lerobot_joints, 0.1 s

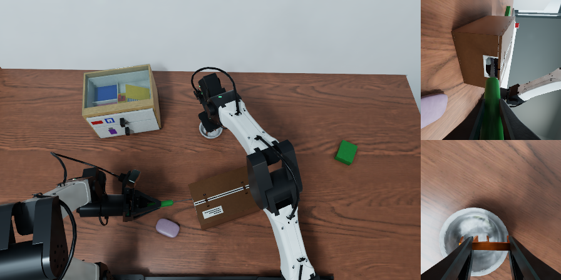R joints 25 139 118 -47 3 -7, 515 -33 57, 36 9 -93, 49 -87 10, 37. L joints 9 96 35 -47 74 14, 212 126 104, 10 -95 -28, 9 -27 96, 15. Camera 18 -35 879, 46 1 -89, 2 -100 -1
{"right_j1.pos": 24.7, "right_j2.pos": 138.9, "right_j3.pos": 117.7, "right_j4.pos": -47.0, "right_j5.pos": 3.5, "right_j6.pos": -7.4, "right_grip.pos": 40, "left_j1.pos": 9.5, "left_j2.pos": 95.9, "left_j3.pos": 35.4, "left_j4.pos": -46.5, "left_j5.pos": 74.2, "left_j6.pos": 13.8, "left_grip.pos": 17}

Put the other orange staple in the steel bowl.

{"right_j1.pos": 25.4, "right_j2.pos": 139.4, "right_j3.pos": 117.2, "right_j4.pos": -46.9, "right_j5.pos": 0.4, "right_j6.pos": -6.7, "right_grip.pos": 0, "left_j1.pos": 9.4, "left_j2.pos": 95.6, "left_j3.pos": 35.5, "left_j4.pos": -46.9, "left_j5.pos": 76.4, "left_j6.pos": 13.9, "left_grip.pos": 0}
